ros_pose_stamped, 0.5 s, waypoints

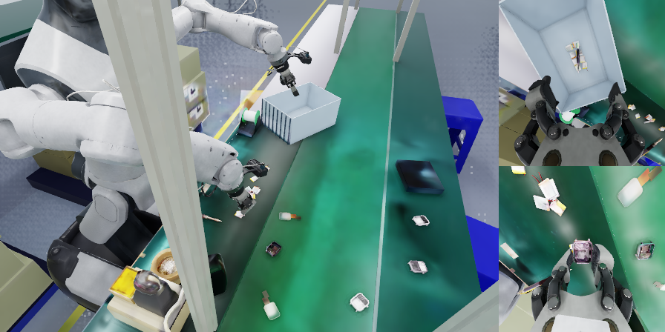R 397 38 62, 15 30 -94, 90 -44 0, 36. L 391 610 209, 39 27 -88, 57 -82 0, 98. Camera 639 -533 803, -27 69 -67, 93 37 0
right_pose: {position: {x: 0.3974, y: 0.0382, z: 0.0623}, orientation: {x: -0.836, y: -0.522, z: -0.144, w: 0.091}}
right_gripper: {position: 0.0358}
left_pose: {position: {x: 0.3907, y: 0.6100, z: 0.2091}, orientation: {x: -0.927, y: -0.287, z: -0.232, w: 0.072}}
left_gripper: {position: 0.0982}

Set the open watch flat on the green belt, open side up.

right_pose: {position: {x: 0.4732, y: 0.0312, z: 0.0533}, orientation: {x: -0.898, y: -0.406, z: -0.157, w: 0.070}}
right_gripper: {position: 0.0000}
left_pose: {position: {x: 0.3913, y: 0.6091, z: 0.2098}, orientation: {x: -0.927, y: -0.285, z: -0.234, w: 0.071}}
left_gripper: {position: 0.1204}
